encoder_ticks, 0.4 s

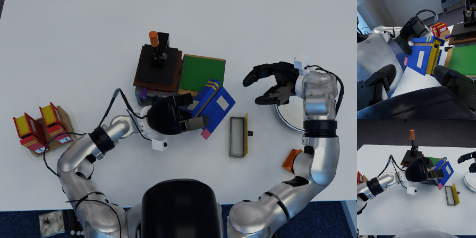R joints -65 -69 35 30 38 47 64, 314 -185 206, -33 93 -15, 88 25 -40, 55, tips -15 50 131, -17 115 128, -49 43 59. L joints -56 40 -57 -2 46 -23 51, 261 -61 173, 25 -86 -44, -44 -51 74, 31, tips 8 61 127, 9 101 134, 46 40 57. Camera 1 0 849, 36 -1 -93, -2 -100 0
1308,1258,2449,2388,2477,2583,2773,55,-15,50,131,-17,115,128,-49,43,59,1415,2504,1395,2025,2569,1787,2626,31,8,61,127,9,101,134,46,40,57

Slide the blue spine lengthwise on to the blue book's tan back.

1309,1257,2449,2387,2475,2581,2771,62,-15,50,131,-17,115,128,-49,43,59,1524,2416,1423,2001,2543,1965,2631,0,8,61,127,9,102,134,46,40,57
